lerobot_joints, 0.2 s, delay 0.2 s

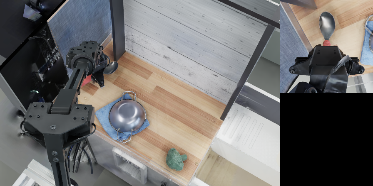R joints 30 24 7 7 50 50, 332 203 44, 9 15 -98, -42 -89 -17, 19. Camera 5 -153 858, 38 25 -89, 54 -84 0
{"j1.pos": 29.8, "j2.pos": 24.1, "j3.pos": 6.9, "j4.pos": 6.8, "j5.pos": 49.6, "j6.pos": 49.8, "grip.pos": 37}

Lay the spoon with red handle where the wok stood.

{"j1.pos": 19.7, "j2.pos": 19.8, "j3.pos": 9.3, "j4.pos": 7.0, "j5.pos": 49.6, "j6.pos": 50.2, "grip.pos": 25}
